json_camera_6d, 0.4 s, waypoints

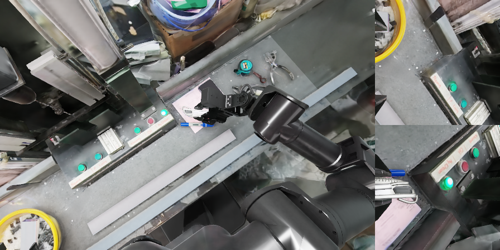R 41 -45 688, -67 8 74, 9 -98 20, 30. L -455 329 493, 0 -36 93, 100 0 0, 83. Camera 759, 0 -20 -98
{"right": {"position": [0.041, -0.045, 0.688], "rotation": [-0.737, -0.199, -0.646, 0.092, -0.976, 0.195], "gripper": 0.030}, "left": {"position": [-0.455, 0.329, 0.493], "rotation": [0.000, -0.934, -0.358, 1.000, -0.001, 0.001], "gripper": 0.083}}

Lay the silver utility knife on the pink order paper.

{"right": {"position": [0.027, -0.059, 0.716], "rotation": [-0.737, -0.200, -0.645, 0.093, -0.976, 0.197], "gripper": 0.010}, "left": {"position": [-0.455, 0.329, 0.493], "rotation": [0.000, -0.934, -0.358, 1.000, -0.001, 0.001], "gripper": 0.083}}
